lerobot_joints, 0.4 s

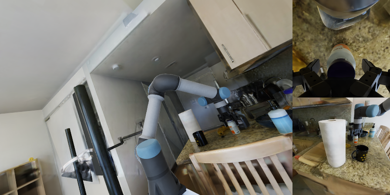R joints -189 -54 87 -122 -90 2, 689 26 64, 0 0 -100, -20 -98 0, 85. Camera -210 -589 336, 46 87 19, 85 -36 -39
{"j1.pos": -189.0, "j2.pos": -54.5, "j3.pos": 87.0, "j4.pos": -122.2, "j5.pos": -90.1, "j6.pos": 2.3, "grip.pos": 100}

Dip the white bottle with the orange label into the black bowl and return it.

{"j1.pos": -189.0, "j2.pos": -59.2, "j3.pos": 82.1, "j4.pos": -112.5, "j5.pos": -90.1, "j6.pos": 2.3, "grip.pos": 100}
